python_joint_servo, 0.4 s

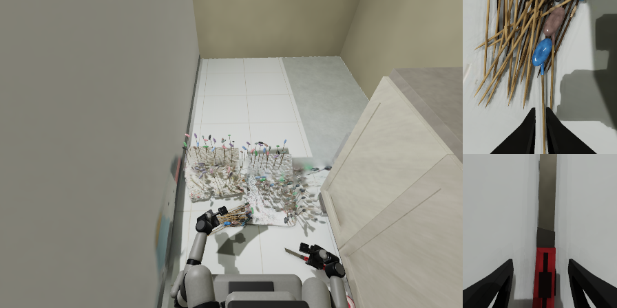R joints 40 35 27 -125 -33 10 -79, 286 -322 48, 15 32 -94, 92 -40 1, 51. L joints 4 22 -9 -106 -47 36 -76, 472 176 86, 17 -33 -93, -90 -44 -1, 10. Camera -42 72 1329, 64 1 -77, -1 -100 -2
right.servo_j([0.694, 0.612, 0.464, -2.177, -0.575, 0.183, -1.382])
right.gripper.move(0.051)
left.servo_j([0.071, 0.376, -0.153, -1.855, -0.822, 0.632, -1.328])
left.gripper.move(0.010)

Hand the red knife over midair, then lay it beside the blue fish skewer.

right.servo_j([0.666, 0.601, 0.426, -2.108, -0.593, 0.180, -1.341])
right.gripper.move(0.052)
left.gripper.move(0.009)
